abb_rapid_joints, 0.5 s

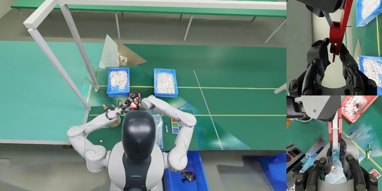R joints 8 -62 6 -94 -3 22 65, 490 10 329, 36 39 -85, 71 -70 -2, 15. L joints 25 -39 -8 -99 118 16 -7, 545 68 332, 72 -70 1, 5 3 -100, 19. Camera -108 -20 1408, 55 -1 -84, 2 -100 2
T_ROB_R: MoveAbsJ [7.9,-62.2,6.0,-94.5,-2.6,22.2,65.2], vmax, fine, tool0;
T_ROB_R: g_MoveTo 15.3;
T_ROB_L: MoveAbsJ [24.9,-39.5,-8.0,-99.2,117.9,16.4,-7.4], vmax, fine, tool0;
T_ROB_L: g_MoveTo 18.6;

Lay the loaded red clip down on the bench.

T_ROB_R: MoveAbsJ [7.9,-62.4,5.9,-94.1,-2.6,21.9,65.2], vmax, fine, tool0;
T_ROB_R: g_MoveTo 36.1;
T_ROB_L: g_MoveTo 6.2;
